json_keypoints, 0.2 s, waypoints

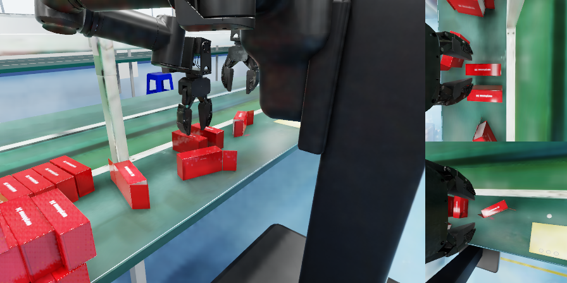R 299 -239 162, -2 9 -100, -100 -9 2, 68. L 273 15 87, -1 0 -100, 0 -100 0, 53. Camera -286 584 375, 60 -70 -38, -76 -65 1
{"right": {"points": [301.6, -250.0, 281.1, 342.7, -235.6, 160.9, 254.9, -243.4, 162.2]}, "left": {"points": [273.5, 15.6, 207.2, 272.8, -21.2, 87.3, 272.6, 51.8, 87.1]}}

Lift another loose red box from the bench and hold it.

{"right": {"points": [296.5, -241.8, 273.3, 339.5, -234.0, 153.2, 253.2, -253.2, 153.5]}, "left": {"points": [275.1, 15.6, 243.1, 277.7, -7.2, 124.2, 278.4, 25.9, 122.5]}}
